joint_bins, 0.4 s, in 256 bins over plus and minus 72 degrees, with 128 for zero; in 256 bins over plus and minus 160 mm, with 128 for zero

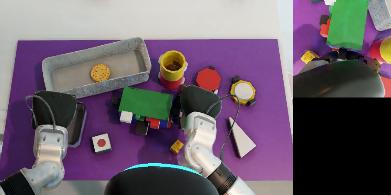R joints -21 -9 41 -2 -55 61 23, 302 -29 37, -1 50 -86, 100 5 1, 15, tips -30 73 133, -28 95 125, -56 41 57. L joints -8 60 -46 -27 56 55 -19, 260 223 63, 7 17 -98, 99 -10 5, 0, tips -2 80 127, 2 85 129, 44 42 57. Camera 13 6 855, 37 4 -93, 8 -100 -1

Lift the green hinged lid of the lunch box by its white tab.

128 128 128 128 128 128 128 0 128 128 128 128 128 128 128 128 128 133 142 119 121 143 102 156 42 129 126 129 128 129 128 128 128 128
